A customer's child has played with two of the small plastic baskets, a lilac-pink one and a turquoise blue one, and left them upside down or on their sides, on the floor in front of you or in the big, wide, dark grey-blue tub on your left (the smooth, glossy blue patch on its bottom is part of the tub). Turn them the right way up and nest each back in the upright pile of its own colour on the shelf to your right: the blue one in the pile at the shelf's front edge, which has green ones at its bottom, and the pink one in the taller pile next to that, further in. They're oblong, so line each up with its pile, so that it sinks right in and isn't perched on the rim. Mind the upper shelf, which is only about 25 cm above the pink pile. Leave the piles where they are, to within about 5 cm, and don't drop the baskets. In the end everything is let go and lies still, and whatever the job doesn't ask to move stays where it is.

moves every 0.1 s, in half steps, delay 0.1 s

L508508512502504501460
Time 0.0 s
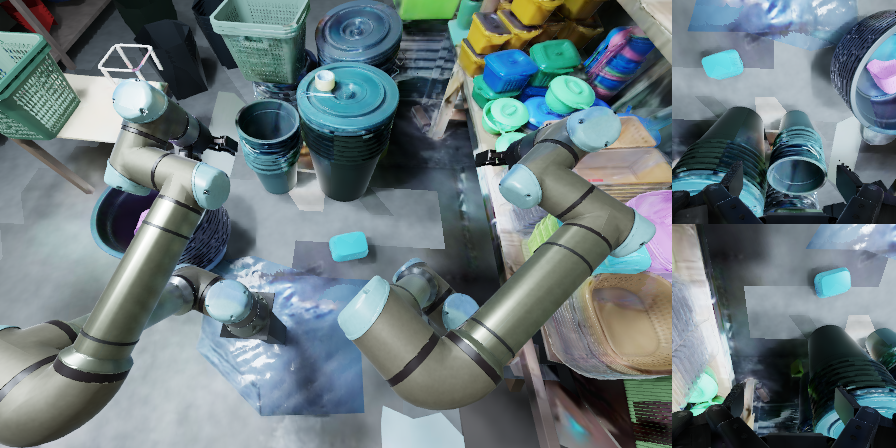C562 R613655377503588548400499508087 L420655389505589546400502507087

L517518524505508503460
L540542559510518507460
L555558582514524511460
L571576606517532514474
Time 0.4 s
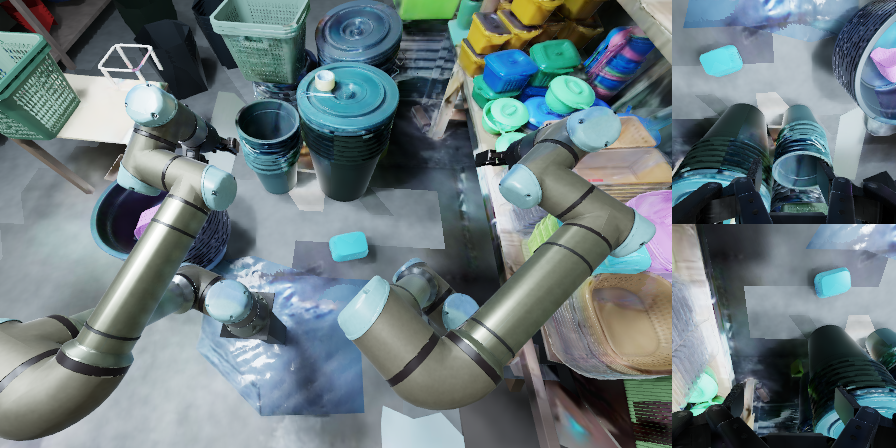C562 R613655377503588548400499508087 L426661397506586550401498516047

L574580612518534513482
L579584614519536515495
L579584612519536515500
L578588602519534515500
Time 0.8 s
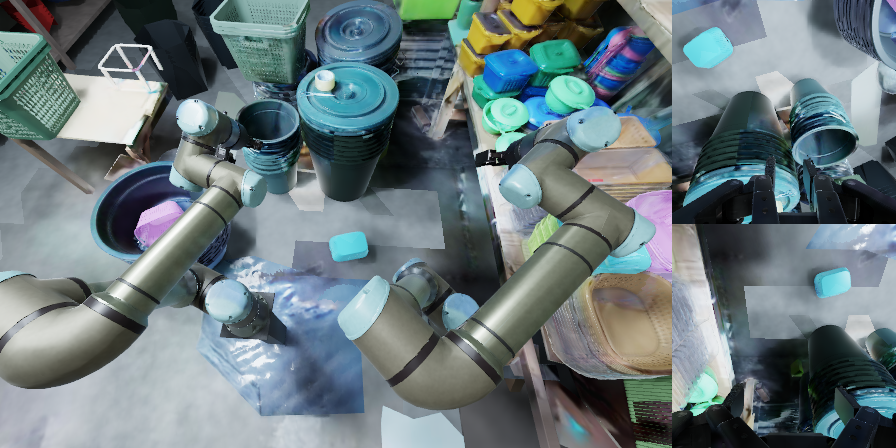C562 R613655377503588548400499508087 L439676417510581558408486536029

L576592595519534515500
L575600578519534515500
L573602570519534515500
L571612552518534513500
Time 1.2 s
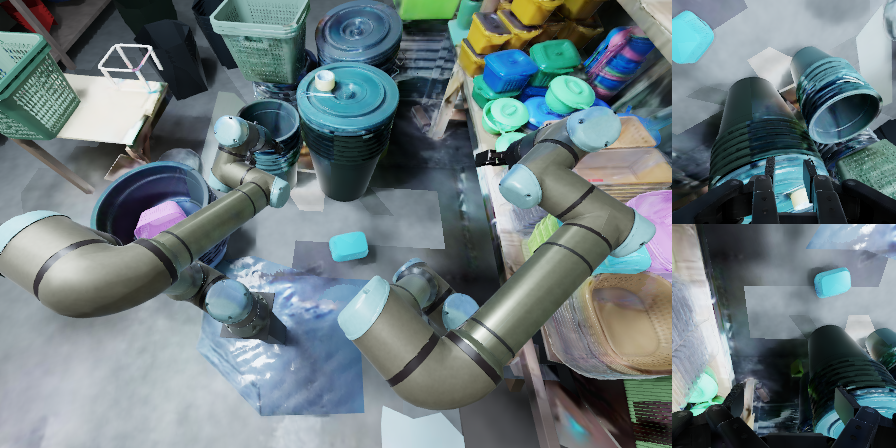C562 R613655377503588548400499508087 L453693433516574565419472552029

L572614541518534513500
L571624523518534513500
L568626513518534513500
L566636497518534513500
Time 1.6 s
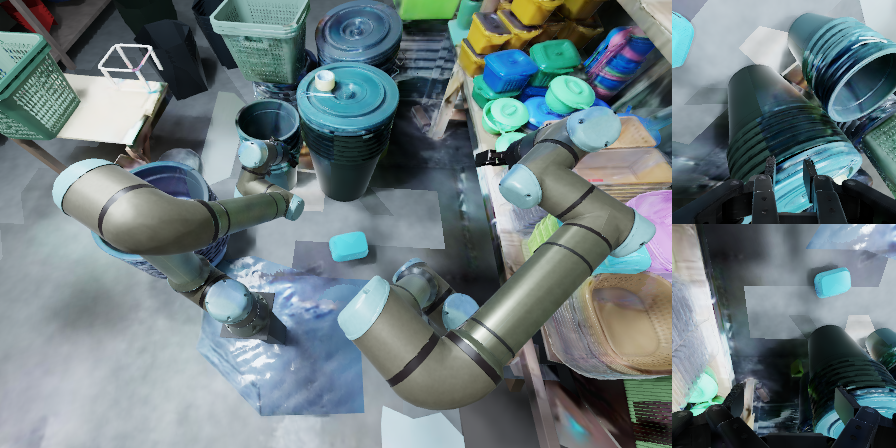C562 R613655377503588548400499508087 L465714439525568569434459563029

L565638487517534514500
L566644475517532516500
L564646471517532514500
L564648469518532513500
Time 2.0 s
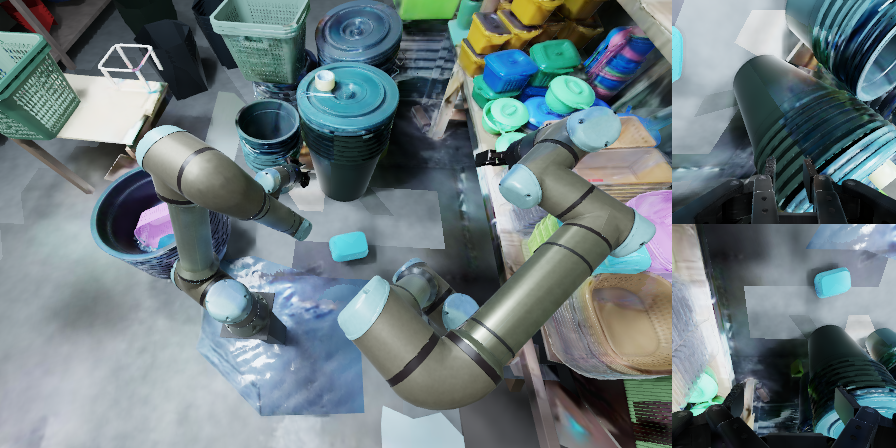C562 R613655377503588548400499508087 L477739435534562571452447570029

L564648469518534513500
L566646468519534515500
L566646468518532513500
L564646469518532513500
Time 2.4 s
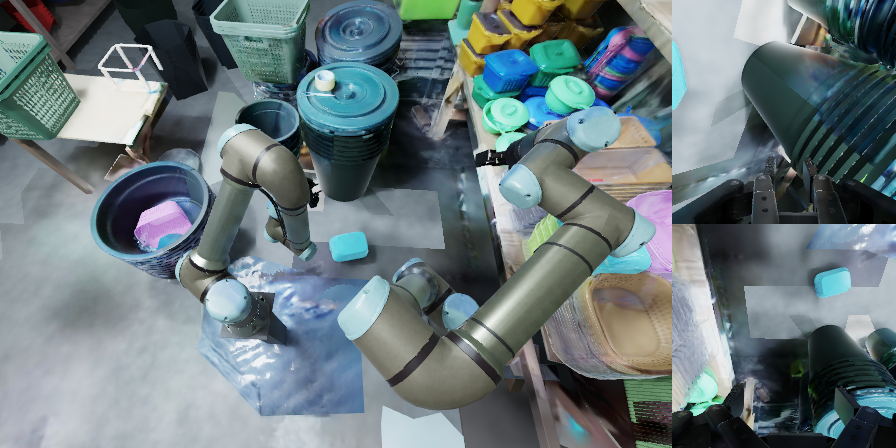C562 R613655377503588548400499508087 L489765430543557570472435571029

L563646467518532513500
L564646469518534513500
L566646468518532513500
L564646469518532513500
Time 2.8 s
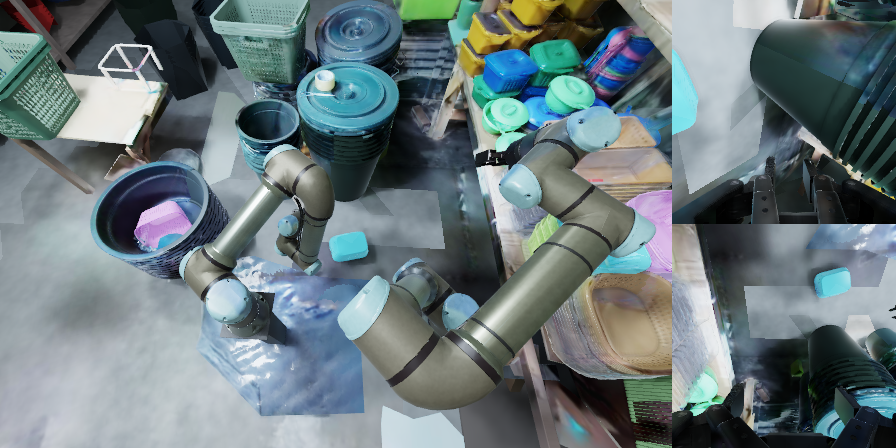C562 R613655377503588548400499508087 L500791424553553566491426566029

L563646467518532513500
L561646467517534514500
L563648467517534514500
L563646467518532513500
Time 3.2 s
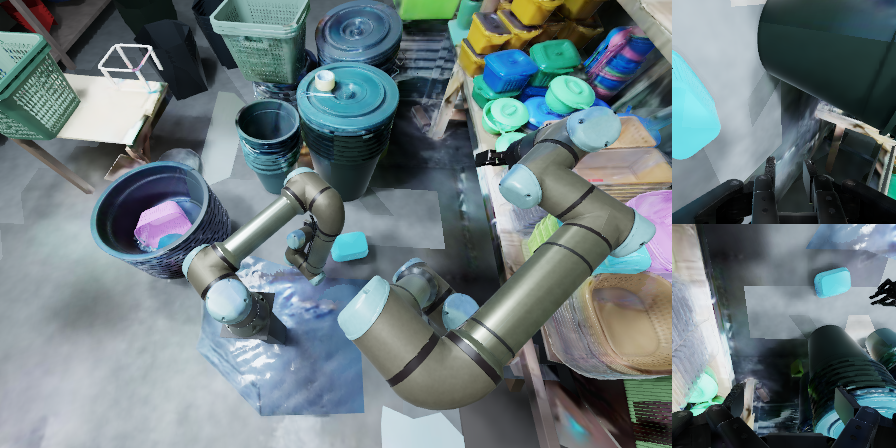C562 R613655377503588548400499508087 L512817419561551560511419558029

L563648465518532513500
L563646465518532513500
L563646465519534515500
L561642467518532513500
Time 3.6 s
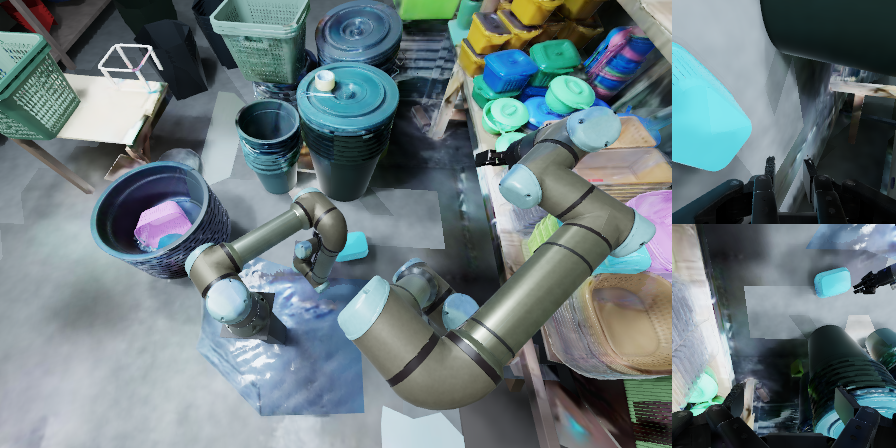C562 R613655377503588548400499508087 L523843413569549553528414544029

L558640469517532514500
L548620473514526511500
L541600476513522509500
L527566484508514506500
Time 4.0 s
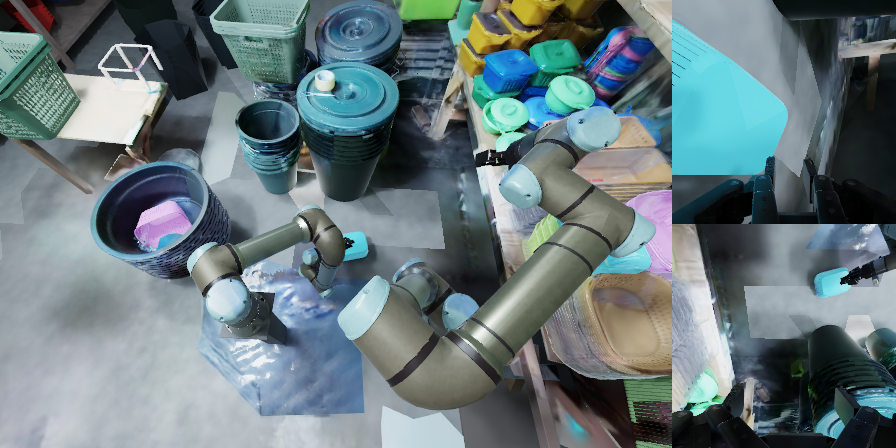C562 R613655377503588548400499508087 L533865408574550546540413529029

L519546488506510505500
L507520494
L503510497
hold
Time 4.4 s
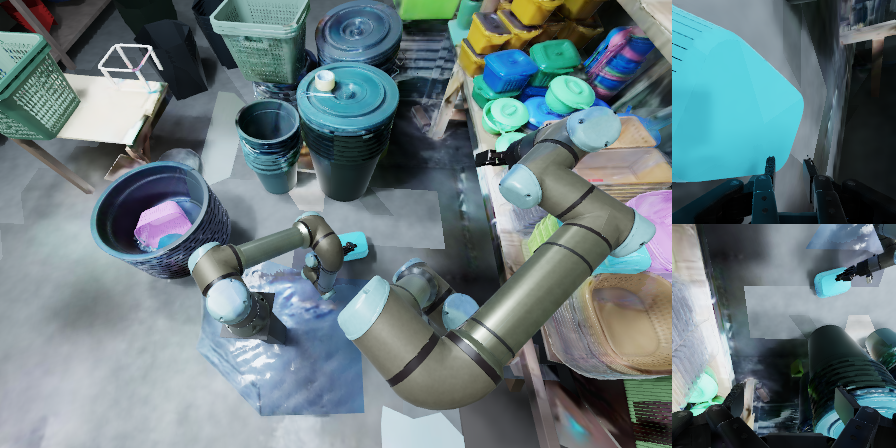C562 R613655377503588548400499508087 L535870407575550544543413526029

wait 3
L501516502
L503530503
L504544507500498500500
L504546507
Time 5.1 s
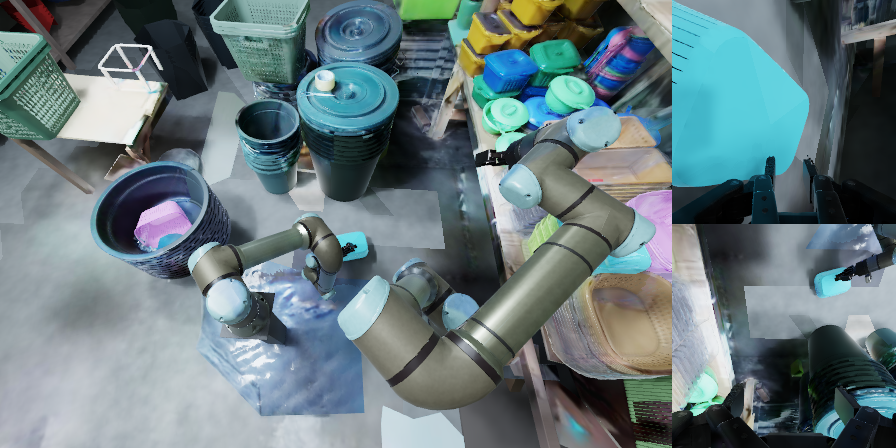C562 R613655377503588548400499508087 L536875407575550544543413525029

L503536503
L503522495
L502510491
L504510491
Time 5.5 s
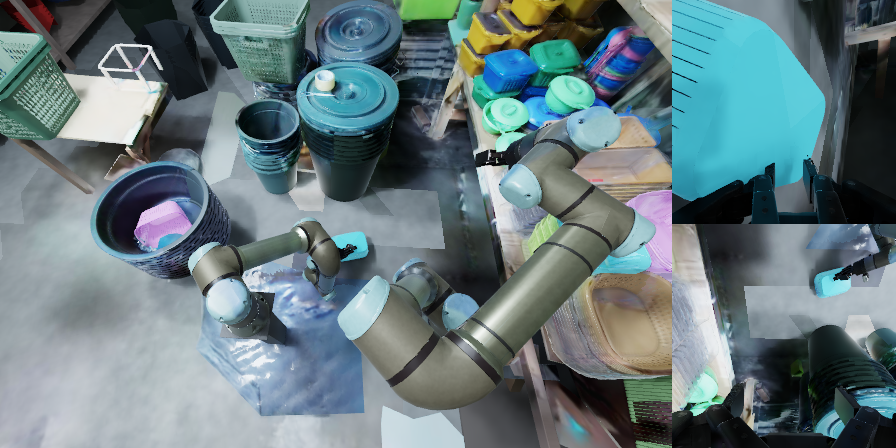C562 R613655377503588548400499508087 L536880407574550544543414526029

L504508493
L502508493
L501506489
L501506483
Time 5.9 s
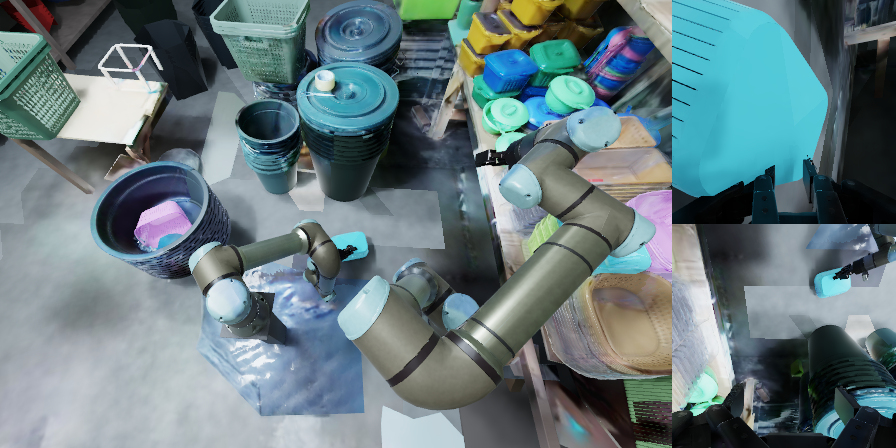C562 R613655377503588548400499508087 L536880407575549545542413525029

L502506485
L499506490
L498506494
L498506494
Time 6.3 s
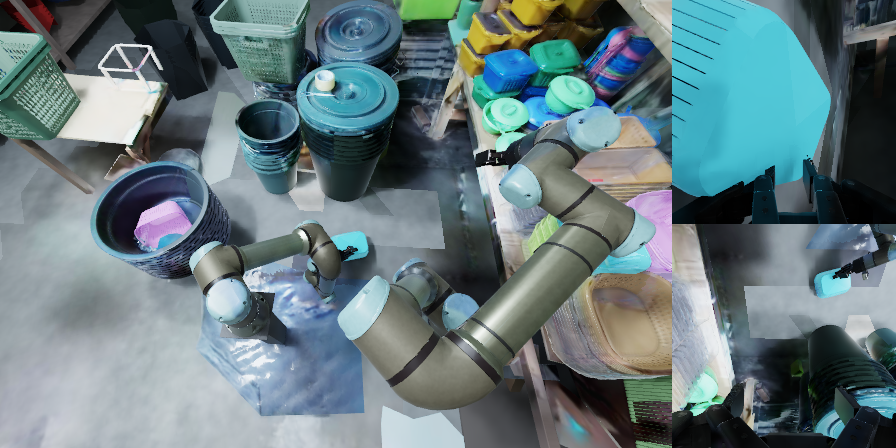C562 R613655377503588548400499508087 L537880405575549545542413525029

L499506496
L499506496
L499506496
L499506496
L499506496
L499506496
L499506496
L499506496
L499506496
L500506492
L499506490
L501506481
L501506475
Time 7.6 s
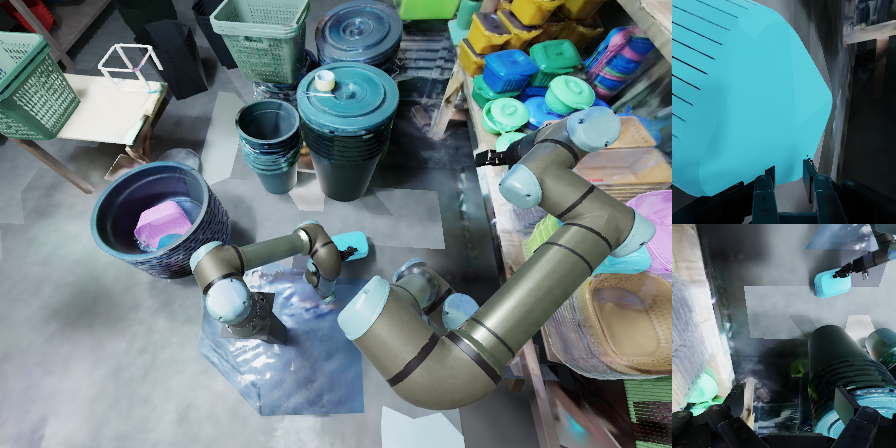C562 R613655377503588548400499508087 L537880404575549545542413525029

R497516503498500501460 L504506465
R492534507496500501460 L504508463
R481580514490500501460 L504510463
R475610520484500501469 L501510466
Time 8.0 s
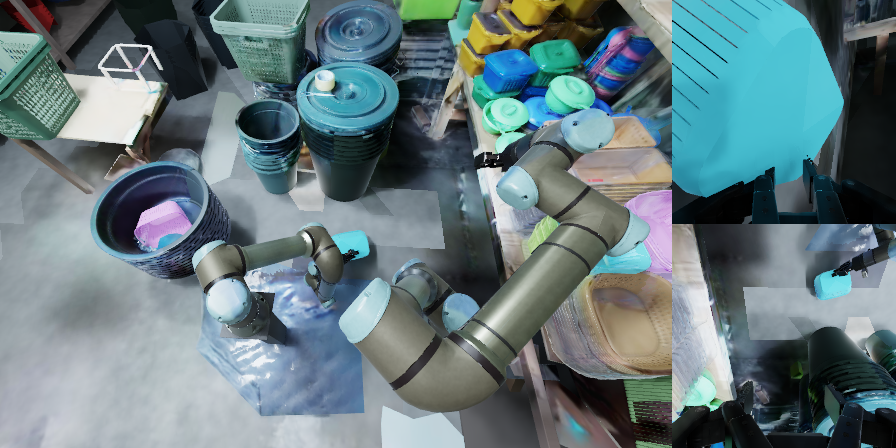C562 R612660378503589546400499508055 L539880399575549545542413525029

R467642524480498502485 L502512464
R468648526478498502493 L502514464
R466656527478498502500 L503516462
R464656527478500502500 L500516465
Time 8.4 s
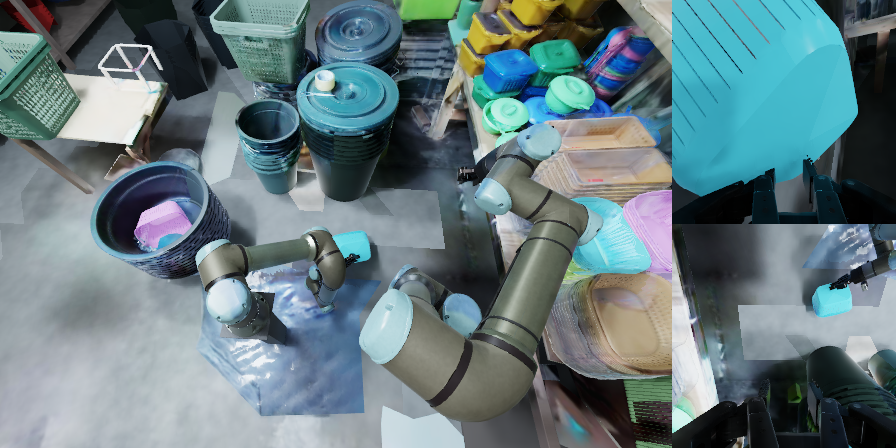C562 R606686383501594534400499507040 L540881393575549544542413525029

R464656527478500502500 L501518466
R464656527478500502500 L500518471
R464656527478498502500 L502522470
R464656525480498502500 L502524470
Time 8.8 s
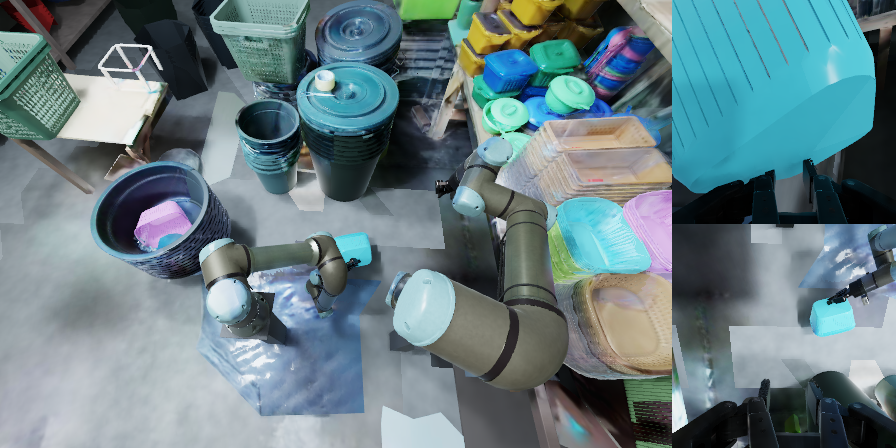C562 R600714388500598521400499507040 L541883387575550544542413525029

R464656525480500502500 L503532466
R464656525478500502500 L506534463
R464656525478500502500 L507536458
R464654525478498502500 L509534458
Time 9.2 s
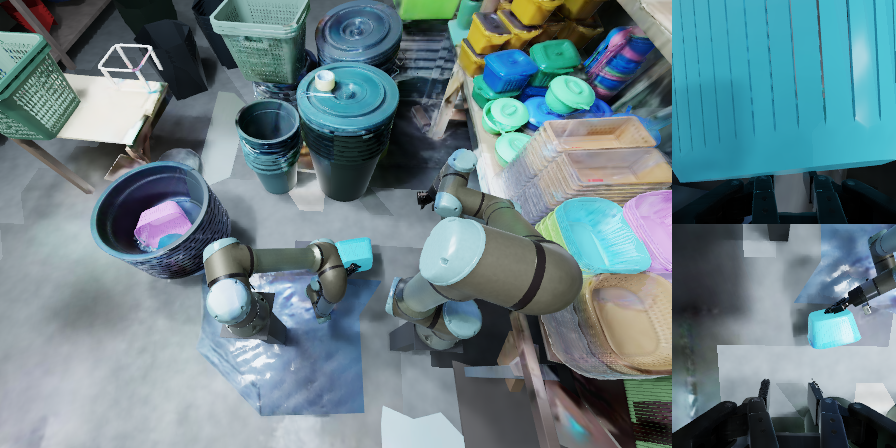C562 R593742392499600507400498507040 L541889381574550544543413526029

R464654527480500502500 L510526455
R465654529478498502500 L510518457
R466656527478500502500 L508508456
R466654527478498502500 L509500458
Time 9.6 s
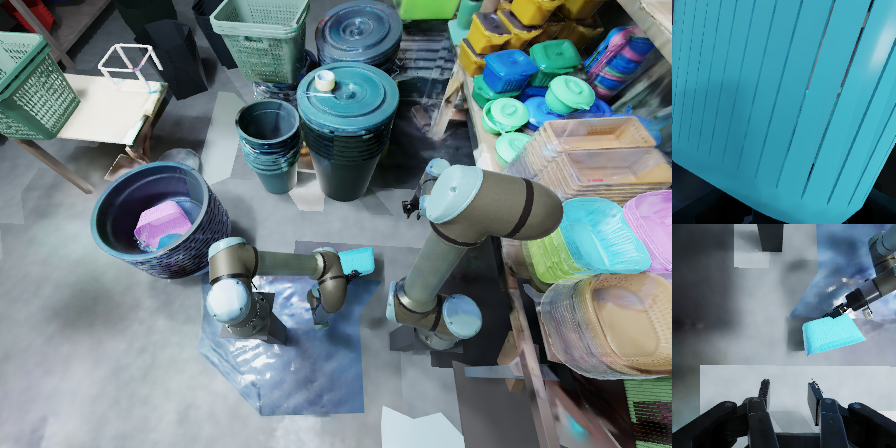C562 R587770397497600494400498506040 L543893373574550544543413526029

R466654525478500502500 L509486454
R464654527478498502500 L509474452
R464656527477500500500 L503462462
R464656527479498500500 L497456474
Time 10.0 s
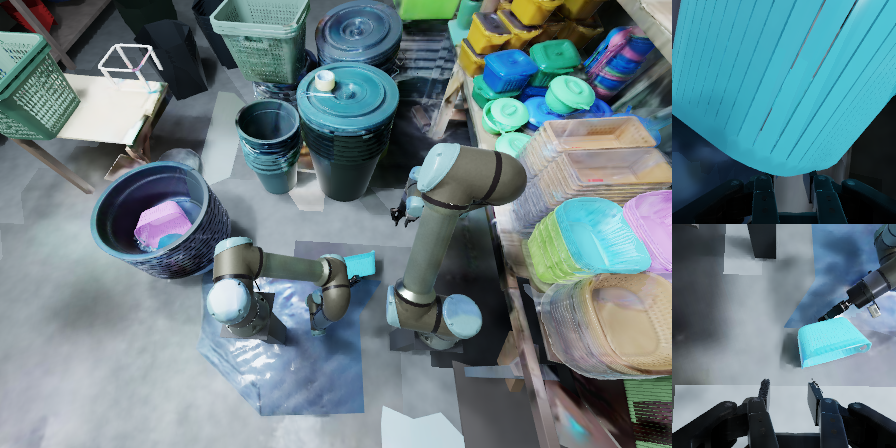C562 R581798402496598480400497506040 L544890365574550544543414526029

R464656525480500502500 L477430478500496500500
R464654525478498502500 L464404471
R464656525478500502500 L433392499500486500500
R464656525478498502500 L413400532499480498500
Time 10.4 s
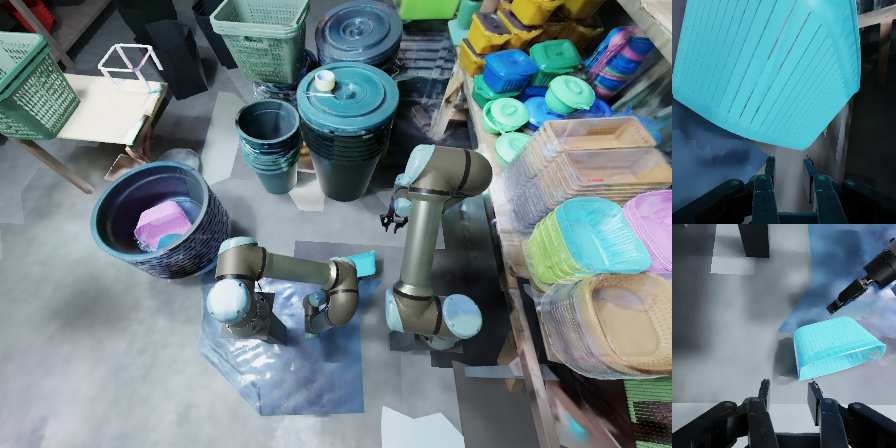C562 R574825407495594467400497506040 L537875361573551546543414527029

R465656523478500502500 L393408561499470498500
R463654523478500502500 L391410567499470498500
R465652523478500502500 L388414572500468500500
R465648523480498502500 L389416576500468500500
